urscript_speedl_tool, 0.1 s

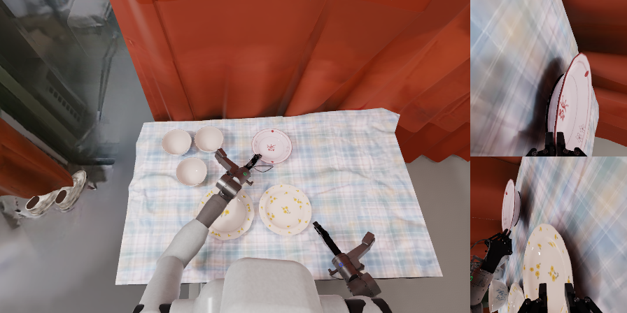R 317 1066 230, -36 38 85, 35 90 -26, 20. L 111 1088 541, 51 44 73, 33 -89 31, 3. Camera 1141, 0 90 45, 100 0 0

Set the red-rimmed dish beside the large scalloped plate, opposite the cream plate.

speedl(in_tool([0.000, 0.000, 0.000, 0.00, 0.00, 0.00]), a=5) # right
rq_move(182) # right
speedl(in_tool([0.000, 0.000, 0.000, 0.00, 0.00, 0.00]), a=5) # left
rq_move(255) # left
